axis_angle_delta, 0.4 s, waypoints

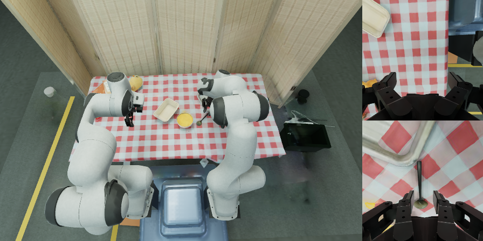R 515 -181 66, -26 21 -94, -65 -76 2, 32. L 325 257 311, -2 1 -100, -100 0 2, 85. Camera -196 -18 1246, 48 1 -88, 1 -100 -1

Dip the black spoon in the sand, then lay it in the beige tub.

right position: 0.4 0.2 -0.5; rotation: 0.93 -0.02 0.37 1.1; gripper: 3.2
